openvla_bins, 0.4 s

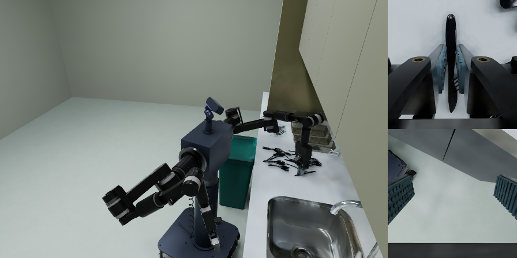R 91 486 1086, 24 90 35, 16 32 -93, 84. L 657 269 1583, 9 88 47, -29 -43 86, 11. Base. Head 47 35. Camera 1005, 0 -88 -47

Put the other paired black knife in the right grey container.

128 128 128 128 128 128 255 133 115 106 129 128 128 27 128 128 128 128 128
